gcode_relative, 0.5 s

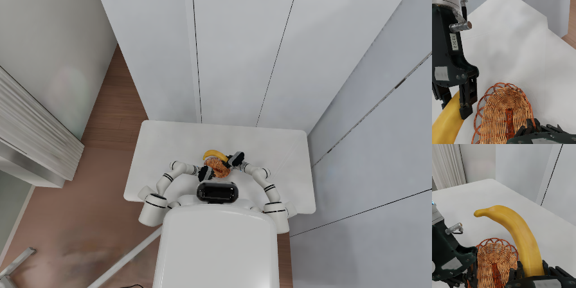R 410 -49 112, 50 57 -65, 79 -61 8, 34. L 326 22 43, 17 -59 -79, -85 32 -42, 4. Camera -186 -1 1468, 46 1 -89, 6 -100 2

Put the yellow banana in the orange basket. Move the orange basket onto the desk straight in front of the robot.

T1 G91 G1 X-11.1 Y12.5 Z-18.3 A-0.1 B0.0 C-0.1 S22.9
T2 G91 G1 X-2.1 Y7.3 Z9.9 A0.0 B-0.3 C0.0 S26.4
